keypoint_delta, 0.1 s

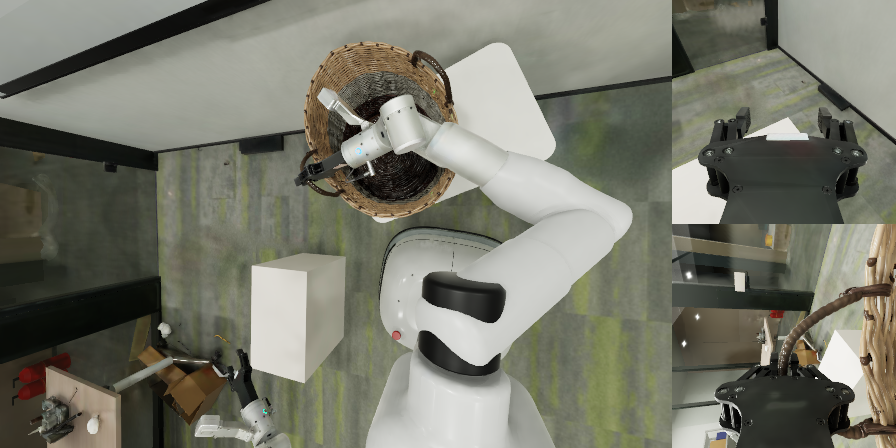R -307 558 88, -92 25 -29, 21 97 15, 12. L -576 626 -432, -77 40 50, 54 -3 84, 66. Camera 1035, -37 93 -2, 93 37 0

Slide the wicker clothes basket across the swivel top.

R495501474508514486502490484 L505486523508498505509509516
